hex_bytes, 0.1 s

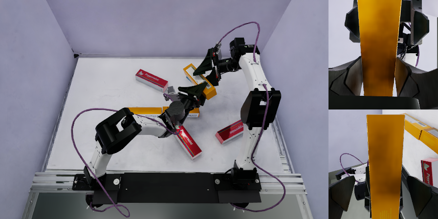R 149 699 562, -94 35 6, 35 94 0, 91. L 167 701 506, 50 -15 85, -33 -94 3, 42. Camera 960, -1 87 49, 100 1 0

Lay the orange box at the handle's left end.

8008008008008008000007FF8058008008008009D4
